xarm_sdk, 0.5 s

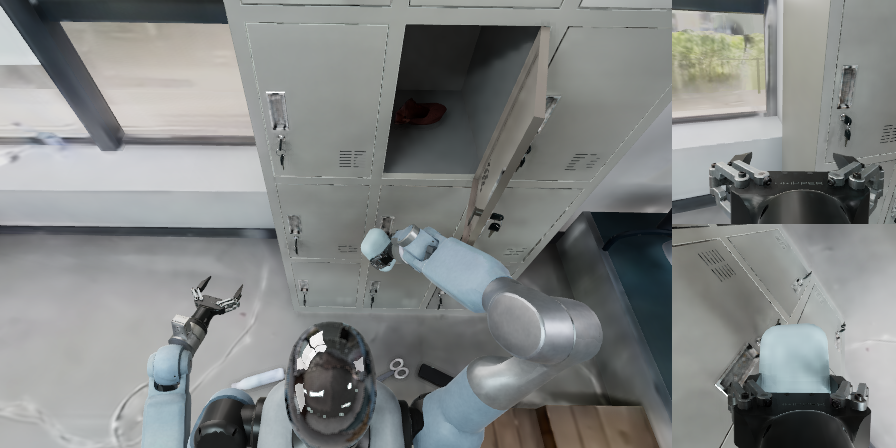R 495 -132 775, 49 24 -84, -74 61 -26, 82. L 418 330 708, 93 -25 -28, -26 -97 0, 104. Camera -101 -7 1778, 56 1 -83, 2 -100 0
right.set_servo_cartesian([494.6, -131.6, 775.3, -162.5, 28.8, -120.9])
right.set_gripper_position(670)
left.set_servo_cartesian([417.6, 330.3, 707.5, 179.6, -73.5, -14.5])
left.set_gripper_position(850)

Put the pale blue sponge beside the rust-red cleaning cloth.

right.set_servo_cartesian([512.9, -162.3, 898.1, -153.1, 16.1, -105.1])
right.set_gripper_position(337)
